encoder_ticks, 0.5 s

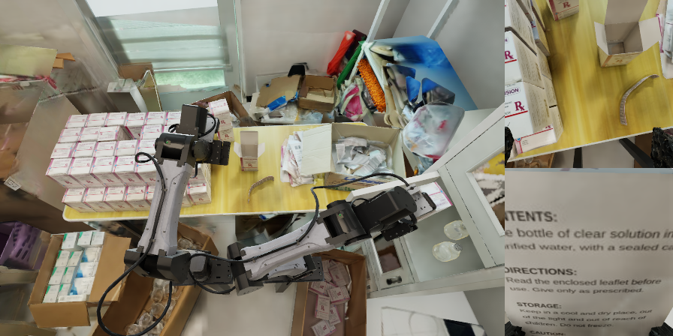R joints -74 48 67 -49 -2 0, 83 -410 332, 27 -81 -51, -95 -31 -2, 55. L joints -11 78 96 -76 2 -2, 301 92 307, 50 -13 -85, -19 -98 4, 90. Camera -135 -36 960, 50 1 -87, -2 -100 -2
1210,2598,2807,1489,2029,2047,55,1922,2933,3137,1180,2075,2031,90

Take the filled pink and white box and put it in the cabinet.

1164,2640,2392,2105,2045,2047,48,1931,2937,3122,1194,2050,2040,90
